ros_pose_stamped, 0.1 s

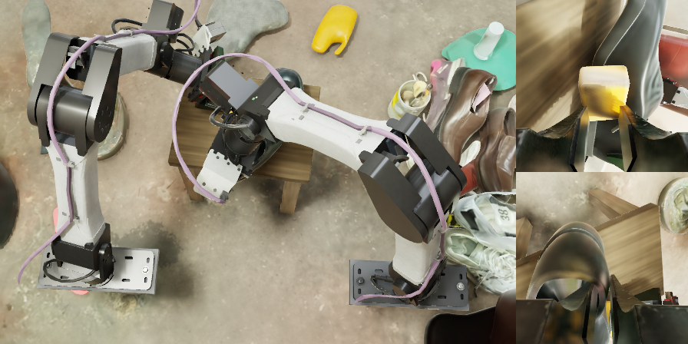R 223 61 351, -16 40 -90, 36 87 33, 13. L 326 52 327, -7 -88 -47, -3 -47 88, 30. Camera -115 -15 1292, 30 2 -95, 5 -100 0
right_pose: {position: {x: 0.2232, y: 0.0609, z: 0.3509}, orientation: {x: -0.166, y: -0.961, z: -0.191, w: 0.114}}
right_gripper: {position: 0.0127}
left_pose: {position: {x: 0.3261, y: 0.0517, z: 0.3266}, orientation: {x: 0.856, y: -0.029, z: -0.021, w: 0.516}}
left_gripper: {position: 0.0296}

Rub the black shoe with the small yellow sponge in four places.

right_pose: {position: {x: 0.2250, y: 0.0629, z: 0.3526}, orientation: {x: -0.156, y: -0.961, z: -0.198, w: 0.111}}
right_gripper: {position: 0.0000}
left_pose: {position: {x: 0.3644, y: 0.0307, z: 0.3284}, orientation: {x: 0.848, y: -0.055, z: -0.030, w: 0.526}}
left_gripper: {position: 0.0179}
